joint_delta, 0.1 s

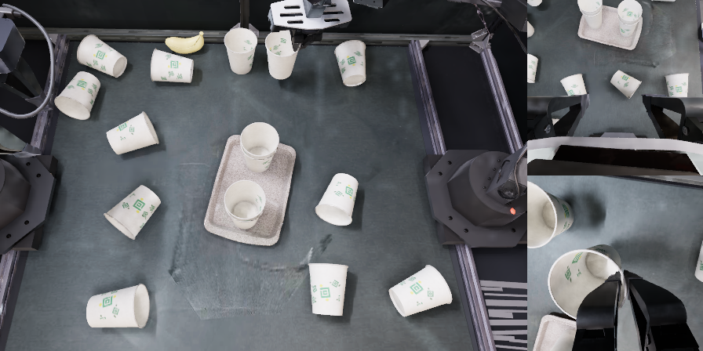R joints -38 16 5 -6 55 46, 308 -109 116, 23 14 -96, 19 -98 -10, 2. L joints 6 -50 35 -1 76 7, 14 272 279, 0 -48 -88, -100 -2 1, 63. Camera -244 0 711, 40 -5 -92, -2 -100 5

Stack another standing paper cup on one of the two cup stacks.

R552452501512533468498
